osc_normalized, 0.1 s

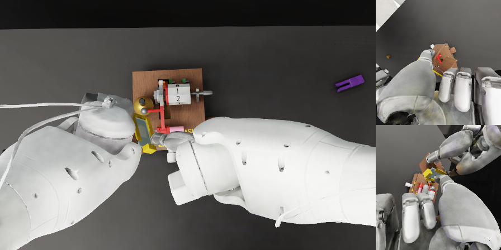R 407 21 269, 14 77 -62, 7 61 79, 28, tips -49 -74 195, -45 -108 194, -23 -75 100, -5 -78 94, 15 -85 83. L 435 99 234, -22 12 -97, 97 16 -20, 60, tips -49 64 199, -48 136 199, -17 77 102, 2 78 96, 21 80 84. Camera 260 -6 1026, 23 -3 -97, -11 -99 0

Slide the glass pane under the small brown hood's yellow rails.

[0.028, -0.017, 0.028, 0.013, -0.051, 0.028, 0.35, 0.000, 0.000, 0.000, 0.000, 0.000, 0.000, 0.000, 0.000, 0.000, 0.000, 0.000, 0.000, 0.000, 0.000, 0.000, 0.000, 0.000, 0.000, 0.000, 0.000, 0.000, 0.68, 0.000, 0.000, 0.000, 0.000, 0.000, 0.000, 0.000, 0.000, 0.000, 0.000, 0.000, 0.000, 0.000, 0.000, 0.000]
